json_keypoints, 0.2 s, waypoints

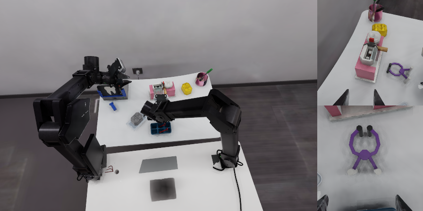R 271 -25 88, 49 -5 -87, -9 -100 1, 70. L 399 122 241, 26 -80 -54, -95 -32 1, 24. Camera -115 12 931, 46 -3 -89, -10 -100 -2
{"right": {"points": [211.7, -18.6, 192.0, 275.0, 20.2, 87.4, 266.6, -69.8, 88.0]}, "left": {"points": [367.2, 218.6, 305.7, 378.2, 115.5, 241.4, 419.7, 129.4, 241.1]}}

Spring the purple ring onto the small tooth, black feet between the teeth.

{"right": {"points": [215.8, -18.5, 185.9, 279.1, 21.2, 81.4, 271.0, -70.2, 82.0]}, "left": {"points": [367.3, 218.6, 305.8, 377.9, 115.4, 241.4, 420.3, 129.6, 241.2]}}
